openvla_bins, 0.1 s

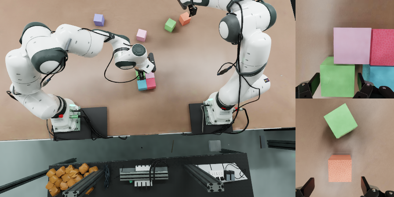R 279 -620 1274, 0 20 98, -47 -87 18, 89. L -51 -180 1249, -1 19 98, 17 97 -19, 74. Camera 1242, 0 -20 -98

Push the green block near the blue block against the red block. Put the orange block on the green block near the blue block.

128 128 128 128 128 128 254 128 127 123 128 128 128 213
